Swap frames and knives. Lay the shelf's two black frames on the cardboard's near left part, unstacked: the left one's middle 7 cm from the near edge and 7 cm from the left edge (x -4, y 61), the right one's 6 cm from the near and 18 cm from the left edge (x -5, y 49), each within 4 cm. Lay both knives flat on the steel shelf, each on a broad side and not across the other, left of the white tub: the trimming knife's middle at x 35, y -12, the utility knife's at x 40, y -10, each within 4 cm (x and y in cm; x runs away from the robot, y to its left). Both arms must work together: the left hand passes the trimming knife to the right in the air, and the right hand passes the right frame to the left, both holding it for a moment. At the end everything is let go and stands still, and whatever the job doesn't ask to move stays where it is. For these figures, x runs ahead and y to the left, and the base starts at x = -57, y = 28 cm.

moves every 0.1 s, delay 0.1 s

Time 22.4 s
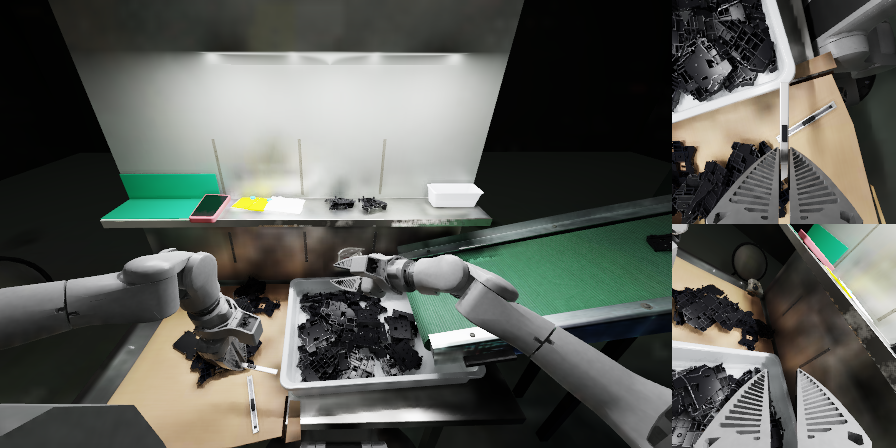C531 R499626396434548558517435574035e593592268 L444659350507598519482520404010e386541281 E500530

L519485511505500498490e503496508
L518486514505500498490e503495509
L520480522506500498490
L525478524506500497490
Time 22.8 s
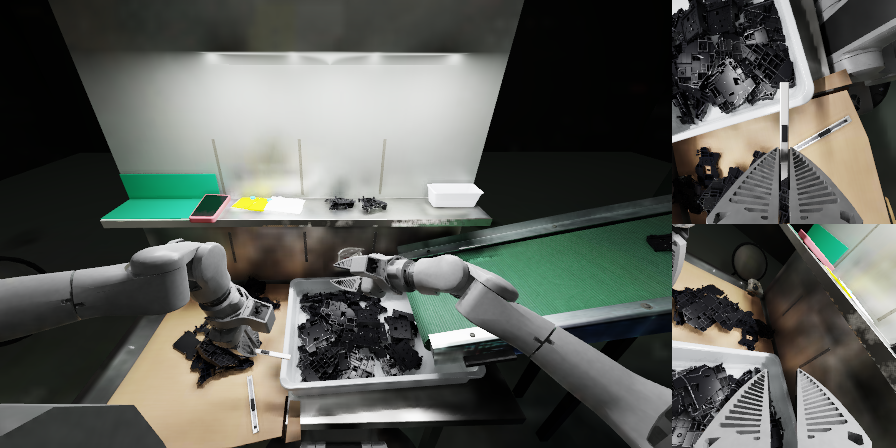C531 R499626396434548558517435574035e593592268 L452652356510596526483527405010e387541284 E500530

L518487515504500497490
L516487518505501497490
L519485522506501497490
L522483526506501496490
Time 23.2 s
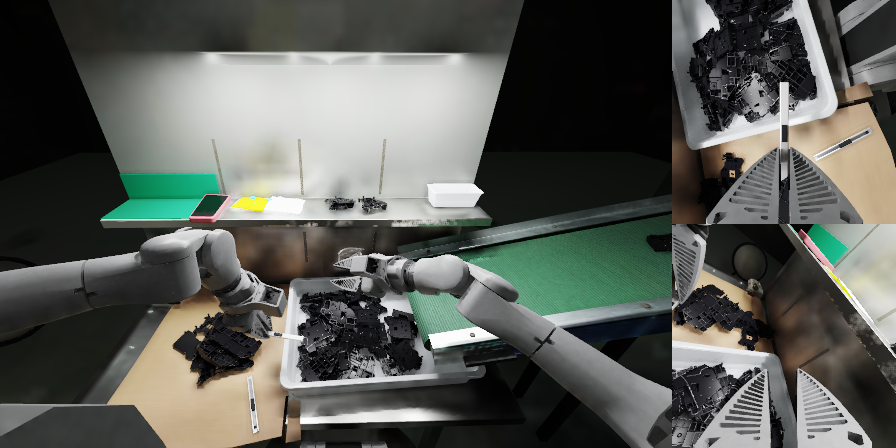C531 R499626396434548558517435574035e593592268 L460646363514594532484534407010e389541286 E500530

L515488519504500497490
L513490521504500497490
L516488527506501497490
L518486531507502496490e506499510
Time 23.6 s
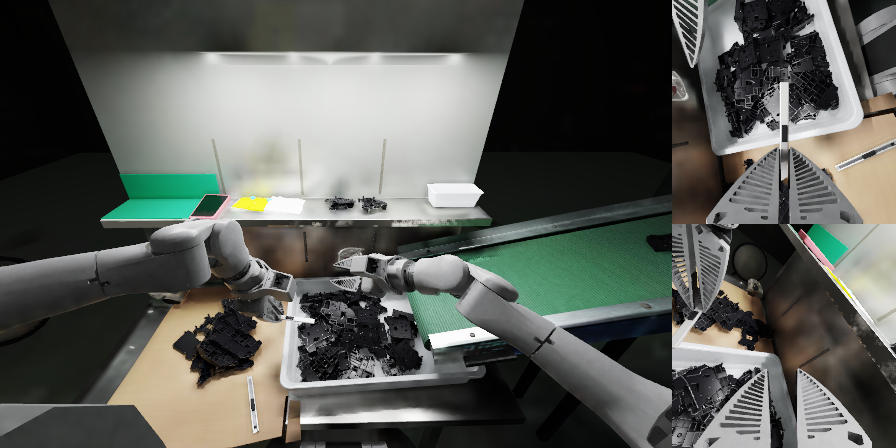C531 R499626396434548558517435574035e593592268 L466641372518591538485541410010e391542289 E500530

L513491521504502497490e504498507
L511491523504501497490
L515489529505501496490
L517488532506502496490
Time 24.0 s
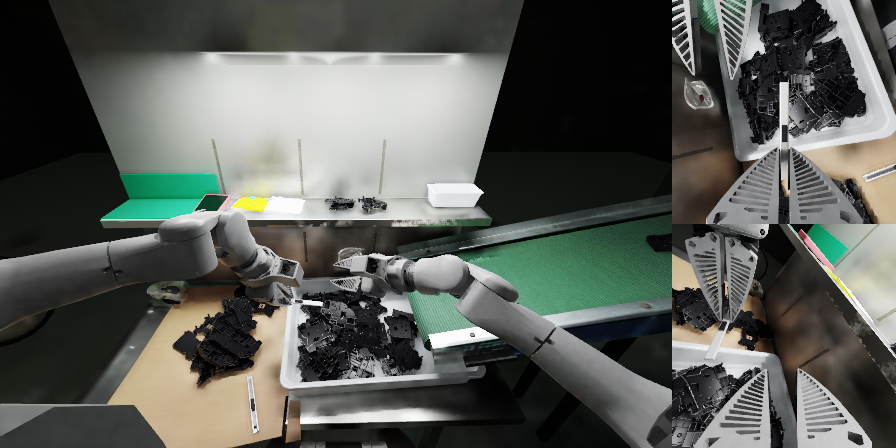C531 R499626396434548558517435574035e593592268 L471637383523587544486548413010e392542292 E500530

L512492522504502497490
R499499500500499501500 L511492522504502497490
R498498499499498501500 L514489529506501496490
R497497498498498502500 L515489529506501496490
